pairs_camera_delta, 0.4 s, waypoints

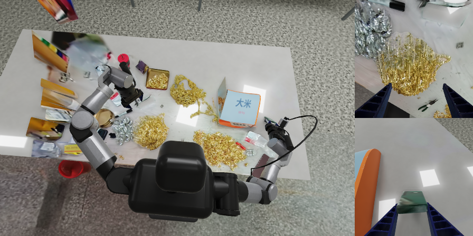R 669 31 1149, 33 -57 76, 92 39 -10, 43. L -261 -89 1040, 4 35 93, 76 -62 20, 75. Camera 1209, 1 -30 -95

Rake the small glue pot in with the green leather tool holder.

R: position x=-16 y=+38 z=-18 rotation rx=-2.8 ry=-1.0 rz=-1.0 grip=-43 | L: position x=+0 y=+0 z=+0 grip=+1
